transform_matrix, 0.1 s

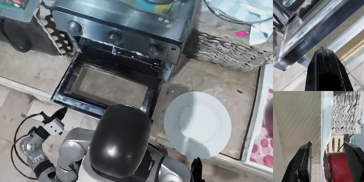R 74 -243 9, 99 17 -3, 3 1 100, 43. L 92 282 54, 92 -25 -30, -38 -75 -55, 0. Camera -3 -33 950, 27 9 -96, 32 -95 0
right matrix: -0.168 0.030 0.985 0.074 0.986 0.010 0.167 -0.243 -0.005 0.999 -0.031 0.009; gripper: 0.043
left matrix: 0.085 -0.375 0.923 0.092 -0.619 -0.746 -0.246 0.282 0.781 -0.550 -0.296 0.054; gripper: 0.000

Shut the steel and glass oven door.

right matrix: -0.178 0.041 0.983 0.052 0.984 0.009 0.178 -0.245 -0.002 0.999 -0.042 0.012; gripper: 0.044
left matrix: 0.092 -0.359 0.929 0.101 -0.562 -0.789 -0.249 0.282 0.822 -0.499 -0.274 0.093
